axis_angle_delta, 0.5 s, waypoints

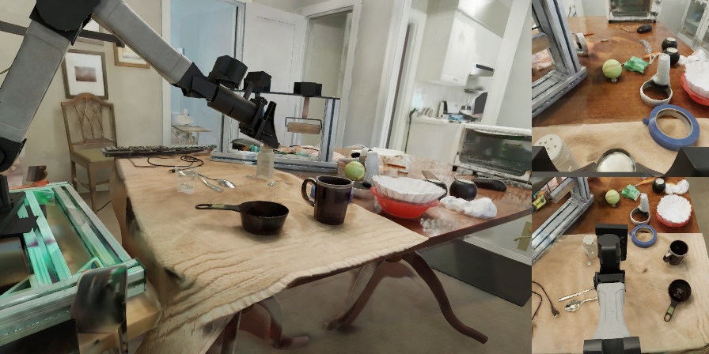R 576 39 124, 93 0 -37, -1 -100 -3, 43. Camera 204 -655 232, 45 86 -25, 89 -45 8

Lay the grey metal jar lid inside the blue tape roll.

position: 11.5 -12.6 -3.0; rotation: -0.17 0.38 -0.91 7.8; gripper: 3.6
